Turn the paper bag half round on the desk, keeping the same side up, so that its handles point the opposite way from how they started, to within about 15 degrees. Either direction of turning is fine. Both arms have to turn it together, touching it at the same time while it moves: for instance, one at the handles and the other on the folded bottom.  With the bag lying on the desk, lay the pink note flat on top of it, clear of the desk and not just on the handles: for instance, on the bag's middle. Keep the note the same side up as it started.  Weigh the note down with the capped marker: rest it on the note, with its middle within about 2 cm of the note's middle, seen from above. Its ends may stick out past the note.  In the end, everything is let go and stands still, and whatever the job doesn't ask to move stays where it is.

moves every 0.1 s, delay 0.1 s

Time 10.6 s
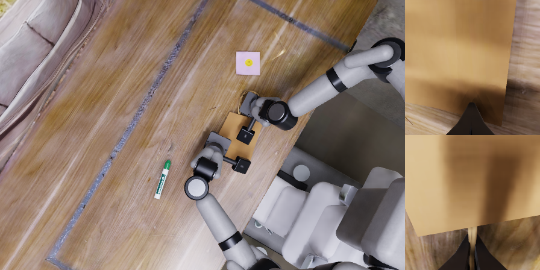C583 R545841312506599513410500545003e608740322 L514839284514594530459533415000e541780194

R490499510501485500500 L508501490
R492498509501489500500 L506502492
R491498507501489500500 L507502492
R489499505500484499500 L509500491501500500500
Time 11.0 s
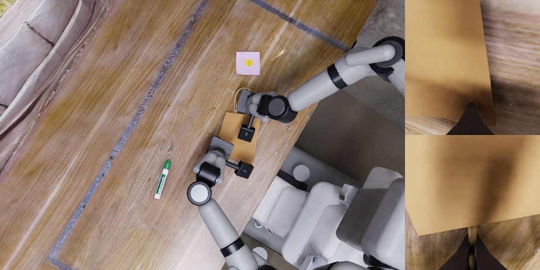C583 R541840315504599514404499529003e608737322 L517840281515594531459534415000e542781190

R491498505500488499500 L508501493
R491498505501488500500 L508503493
R488499504501484500500 L509500493
R491499504501489499500 L509500494
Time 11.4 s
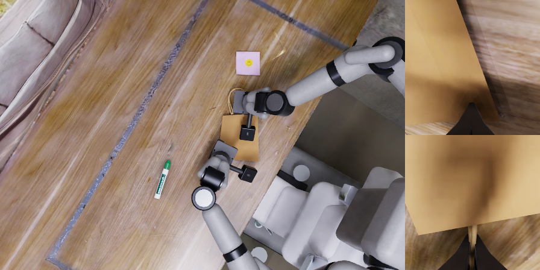C583 R537840316501599514400499509003e607736322 L519840278514594531458534416000e543782186

R491499503501489499500 L509501494
R488499501500484500500 L510501494
R490498501500488500500 L509501495
R489498501501489500500 L510502495500500499500
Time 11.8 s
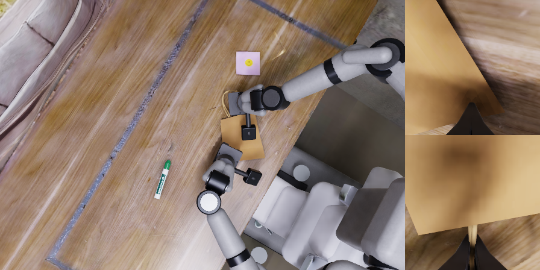C583 R533840316499599514401500490003e605736321 L523840276514594532458535416000e544782182

R485498500501485500500 L511500495
R487497500501488500500 L510500496
R488498499501488500500 L510501496
R487499498500485500500 L512501496
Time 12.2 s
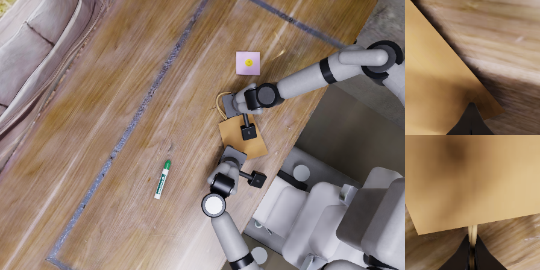C583 R529840316497599514404501472003e603736319 L526840275515593532458535416000e545783179

R488498498500488501500 L511501497
R488498496500488501500 L510501496
R487499495500485500500 L511500497
R487498497501488501500 L511500498500499499500
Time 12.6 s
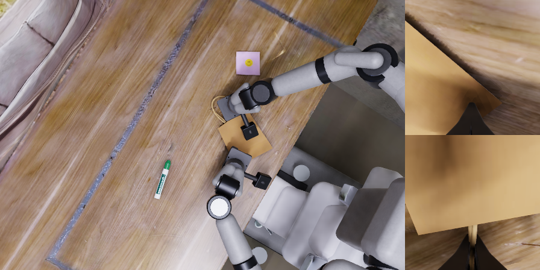C583 R524840314494599513412501452003e599737317 L530839274514593532458535416000e547784176

R488499494500488501500 L511501498
R489500492500485500500 L511501498
R490499495500489500500 L511501499
R490500492500488500500 L511501499
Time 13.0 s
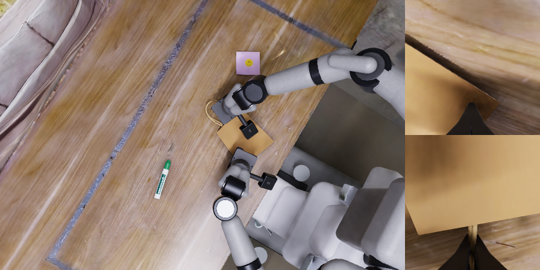C583 R521839313492599512421501439003e596737315 L534839273515593533459536416000e548785175

R488500491500485501500 L511501499
R490500492500488501500 L510501499499499500500
R492501490500488500500 L510501500
R491501490500485500500 L510501501
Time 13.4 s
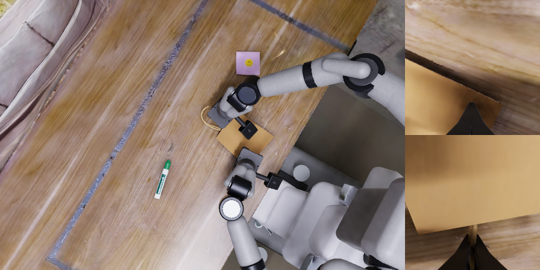C583 R517839310489599511434501425003e593738312 L538839274515593533460536416000e550786173

R492500491500488500500 L509501501499500500500
R493500488500488500500 L509501502498499501500
R492500487500486500500 L510500503
R493500489500488500500 L511500502
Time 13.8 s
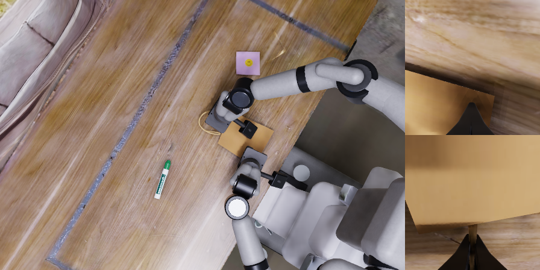C583 R514839305487599508452501412003e588739309 L542840274514594531461534415000e551787173

R493500488499488500500 L509500503
R494501487499485500500 L510500504499499500500
R495501489500488500500 L509501504
R496501487500488500500 L509500505
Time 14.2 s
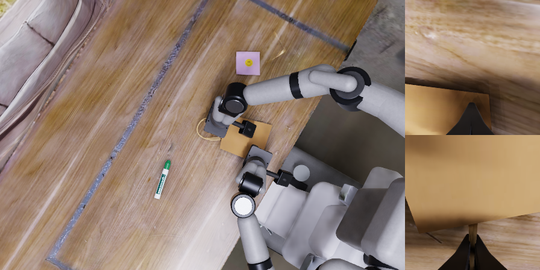C583 R511838301486599506466501406003e585739305 L544840275514594531461534414000e552788173

R496501486500486500500 L509500506499498500500
R497500488500488500500 L509499505
R497500486500488500500 L508499505
R498501487500486500500 L507499506499499500500
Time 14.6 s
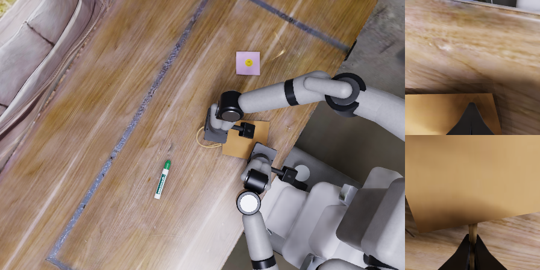C583 R510838295485599502486500401003e582740302 L548840277513594530463533413000e554790175

R499501488500487500500 L507500506
R500501488500487500500 L508500507499499500500
R501501488501486500500 L507500507
R501501487501487500500 L507499507499499500500
